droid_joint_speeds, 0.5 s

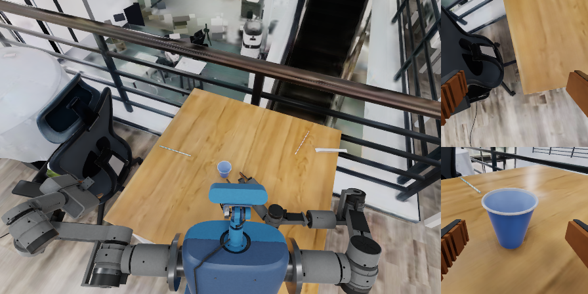R joints -8 71 -111 -20 60 80, 413 -12 96, 82 52 -24, 54 -84 1, 68. L joints -118 9 -113 -126 134 -8, 202 493 392, 57 2 -82, -51 -78 -37, 68. Camera -121 35 1138, 57 2 -82, 4 -100 0

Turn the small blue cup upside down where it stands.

[-0.11, 0.03, 0.08, -0.18, -0.09, 0.06, 0.00, 0.00, 0.00, 0.00, 0.00, 0.00, 0.00, 0.00]
